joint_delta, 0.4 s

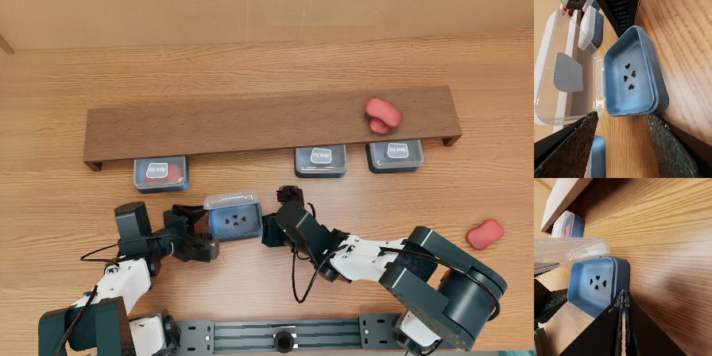R joints 50 99 29 26 -1 50, 247 37 22, 46 56 -69, 15 -82 -56, 0. L joints 10 76 13 7 45 104, 244 175 40, 51 -62 -60, -74 5 -68, 61. Camera 20 36 903, 35 -1 -94, -3 -100 -1

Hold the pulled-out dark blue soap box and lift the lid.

R510512503497479501500 L466531571402477498525
